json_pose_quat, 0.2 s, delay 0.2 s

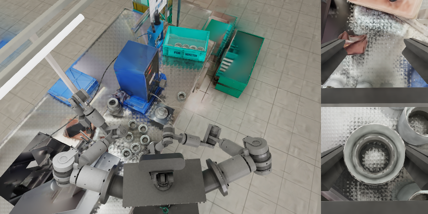R 174 131 32, -4 50 -87, 100 8 0, 69. L 388 476 138, -3 -1 -100, 100 -1 -2, 74. Camera -142 -1 1390, 46 -1 -89, -6 -100 -2
{"right": {"position": [0.174, 0.131, 0.032], "rotation": [0.188, -0.655, -0.710, -0.177], "gripper": 0.069}, "left": {"position": [0.388, 0.476, 0.138], "rotation": [0.006, -0.712, -0.703, 0.012], "gripper": 0.074}}

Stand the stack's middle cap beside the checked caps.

{"right": {"position": [0.177, 0.130, 0.015], "rotation": [0.188, -0.657, -0.710, -0.172], "gripper": 0.064}}
